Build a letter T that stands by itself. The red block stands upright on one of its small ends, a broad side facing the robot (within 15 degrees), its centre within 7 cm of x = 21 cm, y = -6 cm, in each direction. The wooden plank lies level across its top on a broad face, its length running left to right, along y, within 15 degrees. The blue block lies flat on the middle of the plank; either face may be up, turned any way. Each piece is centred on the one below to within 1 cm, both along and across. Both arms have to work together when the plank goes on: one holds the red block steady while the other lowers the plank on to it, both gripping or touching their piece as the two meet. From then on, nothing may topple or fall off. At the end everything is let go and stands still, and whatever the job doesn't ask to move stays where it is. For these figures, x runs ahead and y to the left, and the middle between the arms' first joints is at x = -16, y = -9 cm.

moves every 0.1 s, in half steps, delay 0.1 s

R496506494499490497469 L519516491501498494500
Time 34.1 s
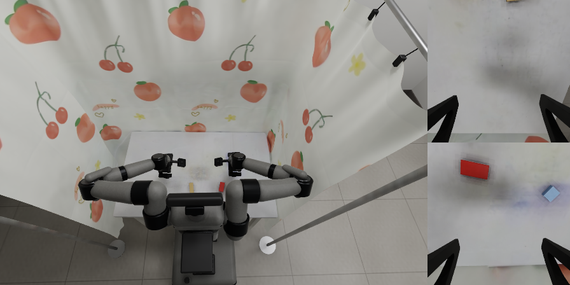C560 R534797380500600502499498600090e589710327 L441798377499600499504499400089e389710323

R488514486500480496469 L540534478501498487500
R486518481499476493482 L554548466499496482500
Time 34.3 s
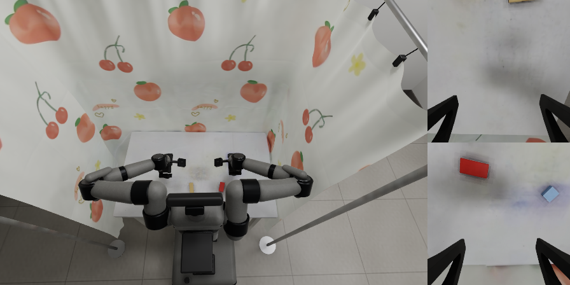C560 R533798380502600502495498600067e589710327 L442800377501600501505501400089e389712323

R485516485499474493500 L563550466500496480500
R486514487501474494500e483482514 L559546469501496483500e508532517
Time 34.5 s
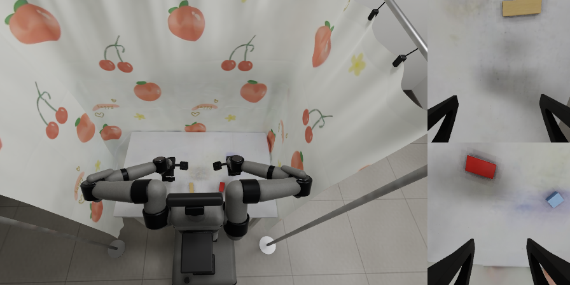C560 R532800378504600502486498599057e589710328 L447805374507600501507500400089e388716324

R486516487501474494500e482480516 L560546467499496482500e510528517
R485512494505472493500 L559544475501498483500
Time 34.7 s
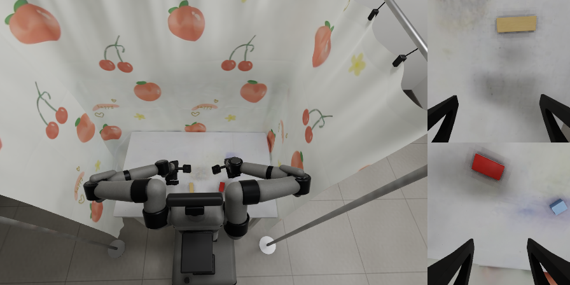C560 R532802375506600501477500597058e587709329 L452810370512599501510500400089e389720325

R482510497505472493500 L555540482503498482500
R485516485501474492500 L556550472499498482500
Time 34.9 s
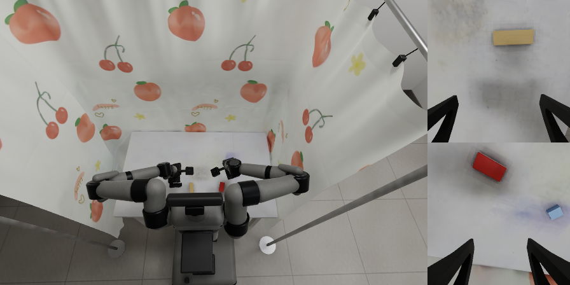C560 R530803375508600504468499595058e586708330 L457814369517598503511501401089e390723326

R485518485501472492500 L552554475501498483500
R485516485502474494500 L548546479502498486500e512536512
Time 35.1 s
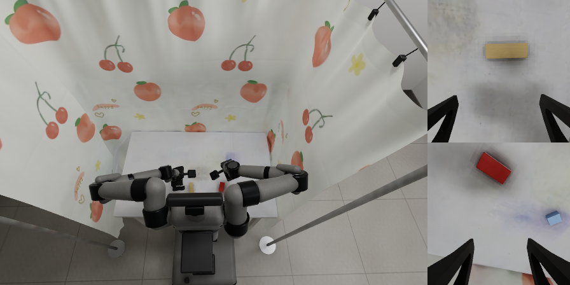C560 R529805374511599506460499592058e585708331 L461819367522597503512500401089e390728326

R487516486502472494500e482486516 L542550488500498489500e517536516
R485520485503468493500e478486521 L537558496501500492500
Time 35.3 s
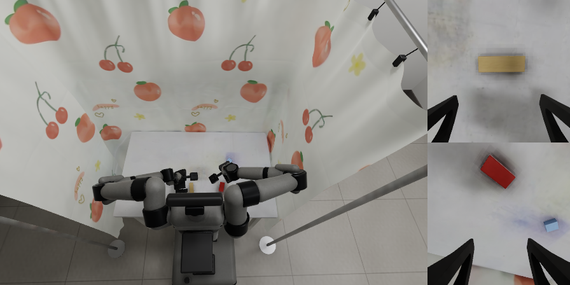C560 R528807372512599507452500587058e584708332 L465825365526596503514500401089e391733327

R485512496504476495500 L532546501503500493500
R481512494506472496500 L522520494
